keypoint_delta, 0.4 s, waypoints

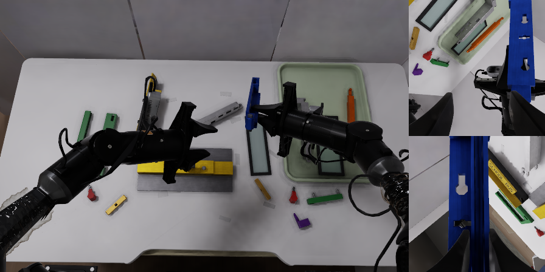R 124 691 332, -76 44 48, 3 77 -64, 14. L 12 652 248, 77 57 28, 26 -68 68, 48. Camera 929, 1 93 37, 100 -1 0

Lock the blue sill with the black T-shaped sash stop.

R542472514511504507516487535 L502509480505521461476518490
